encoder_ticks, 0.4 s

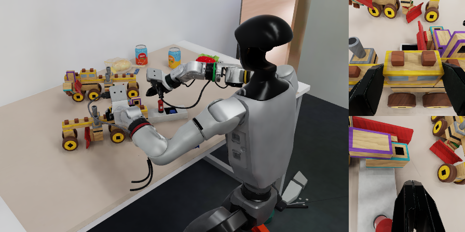R joints -85 -12 54 46 31 37 18, 450 62 96, 64 48 -60, 76 -51 41, 0. L joints -31 63 -4 2 -55 39 -21, 392 225 116, 82 -38 -42, -41 -91 2, 63. Camera -525 738 754, 65 -54 -54, -64 -77 -1
1081,1909,2666,2576,2400,2466,2257,0,1695,2759,1999,2072,1423,2493,1805,63

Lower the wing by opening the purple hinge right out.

1081,1909,2666,2576,2400,2466,2257,0,1693,2756,1991,2094,1435,2471,1783,50
